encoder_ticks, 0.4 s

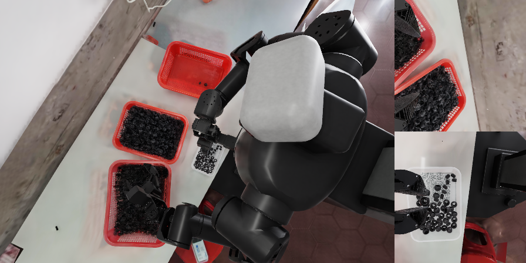R joints -33 -18 81 -96 48 -22 75, 145 94 102, -23 21 -95, -9 97 24, 18. L joints 30 8 24 -131 -1 41 -37, 377 331 220, 78 -23 -58, -29 -96 -1, 92. Camera 172 149 1123, 6 -10 -99, -87 -49 0
1670,1849,2973,951,2600,1799,2906,18,2393,2144,2321,555,2040,2509,1628,92

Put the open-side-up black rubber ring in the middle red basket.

1564,1932,2919,1087,2581,1777,2887,15,2393,2144,2321,555,2040,2509,1628,92
